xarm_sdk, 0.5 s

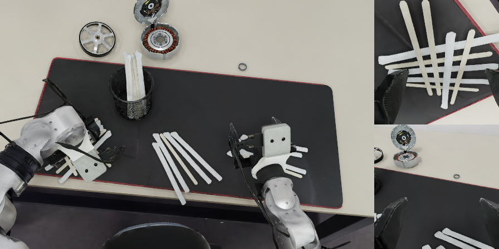R 319 -204 129, 98 8 -19, 8 -100 0, 82. L 329 152 40, 10 9 -99, -54 84 2, 82. Camera 0 1 861, 41 -9 -91, -10 -99 6
right.set_servo_cartesian([319.3, -203.7, 128.8, 179.0, -79.1, 5.8])
right.set_gripper_position(845)
left.set_servo_cartesian([329.1, 151.5, 40.3, 178.8, 7.8, -147.6])
left.set_gripper_position(841)

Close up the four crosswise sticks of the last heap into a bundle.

right.set_servo_cartesian([319.3, -203.6, 128.8, 179.1, -79.2, 5.8])
right.set_gripper_position(850)
left.set_servo_cartesian([333.5, 156.1, 43.5, 179.5, 8.2, -145.8])
left.set_gripper_position(844)
